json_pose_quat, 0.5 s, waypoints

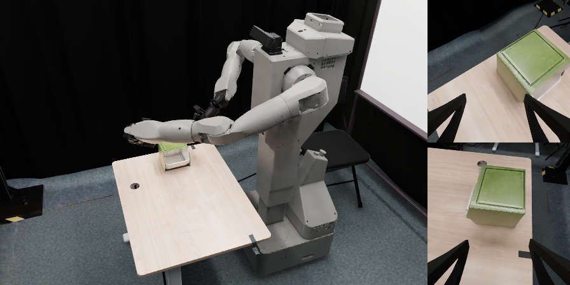R 378 -257 178, 74 12 -66, 16 -99 0, 79. L 658 -204 193, -42 -58 -70, -80 60 -1, 79. Camera 885 1440 1298, -28 -78 -56, -94 34 0
{"right": {"position": [0.378, -0.257, 0.178], "rotation": [0.031, -0.909, -0.072, -0.409], "gripper": 0.079}, "left": {"position": [0.658, -0.204, 0.193], "rotation": [0.341, 0.412, -0.826, 0.178], "gripper": 0.079}}

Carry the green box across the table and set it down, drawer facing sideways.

{"done": true}
